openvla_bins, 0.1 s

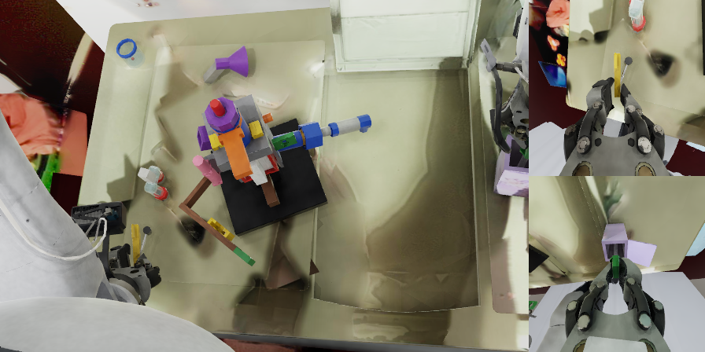R 325 -42 698, 23 35 91, 94 17 -30, 10. L -194 131 870, -3 -21 98, 99 -13 0, 10. Camera 847, -23 -33 -92

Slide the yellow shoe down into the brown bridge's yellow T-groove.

128 129 129 128 128 128 0 128 128 128 128 128 128 0
